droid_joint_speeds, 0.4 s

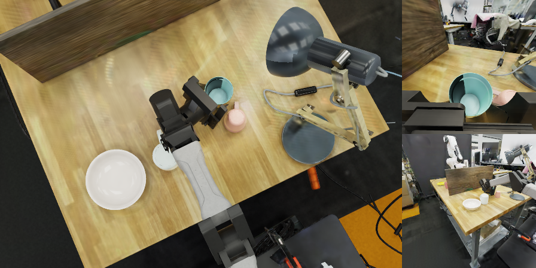R joints -3 166 140 -24 63 47, 606 -168 21, 24 -90 -35, -96 -26 1, 74. Camera 388 -4 1135, 13 -7 -99, -48 -88 0

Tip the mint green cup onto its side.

[-0.04, 0.00, -0.02, 0.07, -0.02, -0.06, 0.00]
